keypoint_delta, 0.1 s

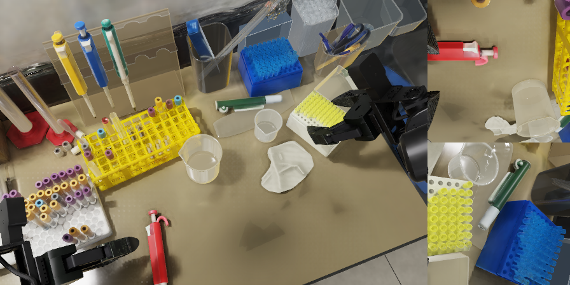R 228 754 426, -47 77 44, 69 0 73, 86. L -155 743 138, 68 63 37, 64 -76 12, 41. Camera 832, 0 90 43, 100 0 0

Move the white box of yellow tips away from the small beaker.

R501501498512499514489498490 L500500500503497500497504499
